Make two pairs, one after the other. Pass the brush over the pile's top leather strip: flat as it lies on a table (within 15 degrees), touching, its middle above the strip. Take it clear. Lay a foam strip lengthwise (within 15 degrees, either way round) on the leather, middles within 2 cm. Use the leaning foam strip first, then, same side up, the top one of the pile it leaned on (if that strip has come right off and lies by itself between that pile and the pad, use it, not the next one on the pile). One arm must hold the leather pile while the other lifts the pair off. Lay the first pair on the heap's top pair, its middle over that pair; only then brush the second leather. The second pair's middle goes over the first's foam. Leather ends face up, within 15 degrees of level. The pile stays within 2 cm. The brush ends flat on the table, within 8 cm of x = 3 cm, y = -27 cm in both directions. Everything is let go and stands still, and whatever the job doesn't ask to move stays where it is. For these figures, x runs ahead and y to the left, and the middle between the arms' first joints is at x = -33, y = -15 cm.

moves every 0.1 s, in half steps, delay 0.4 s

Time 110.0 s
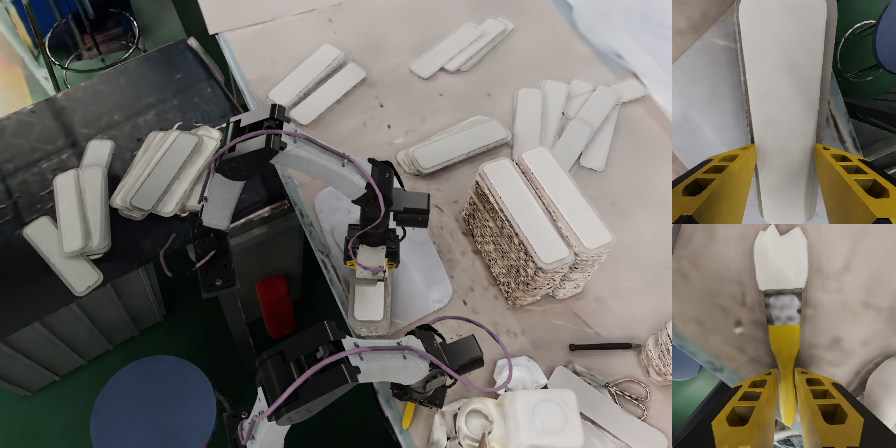C559 R535807344503599516595502469016 L515797404497598481400497502056

R506498501
R504498502
R506498501
R506498501
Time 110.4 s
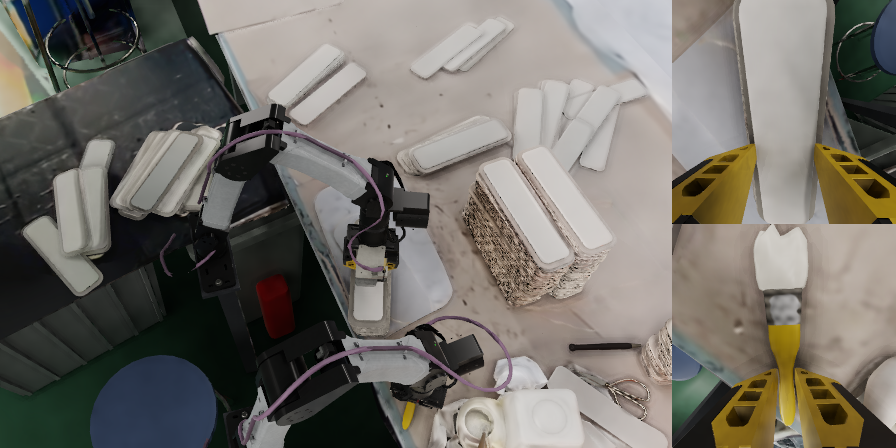C559 R535807344503599516595502469016 L514797404496598481400497502057

R504498499
hold
hold
hold
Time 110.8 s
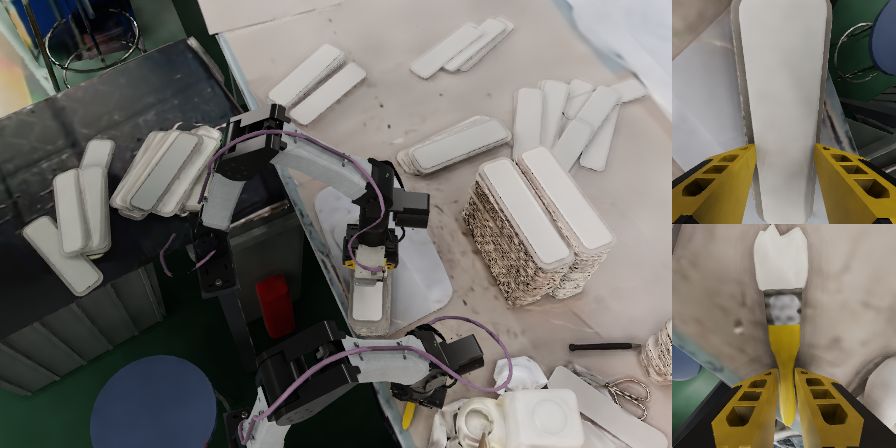C559 R535807344503599516595502469016 L514797404495598481400496502057

R500500500500500500519 L503496500499500496514
R500500500500500500519 L504492499499500496507
R500500500500500500512 L506490501501500494533
L506486501500500493527
R500480500 L506486505504500492517
